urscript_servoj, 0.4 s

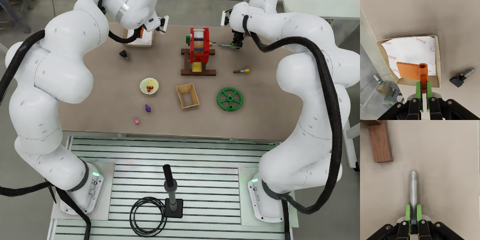R joints 3 25 8 -105 13 134 -81, 642 -255 21, 3 22 -98, 100 -10 1, 10. L joints -34 18 11 -104 21 127 58, 634 204 100, 23 26 -94, -97 6 -22, 12. Camera -204 -17 1076, 38 0 -92, 4 -100 1
servoj([0.0437, 0.4339, 0.1444, -1.8360, 0.2287, 2.3349, -1.4153]) # right
rq_move(225) # right
servoj([-0.5907, 0.3172, 0.1938, -1.8100, 0.3586, 2.2218, 1.0116]) # left
rq_move(220) # left

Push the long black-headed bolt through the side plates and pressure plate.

servoj([0.0414, 0.3799, 0.1414, -1.8048, 0.2244, 2.2505, -1.3983]) # right
rq_move(255) # right
rq_move(254) # left
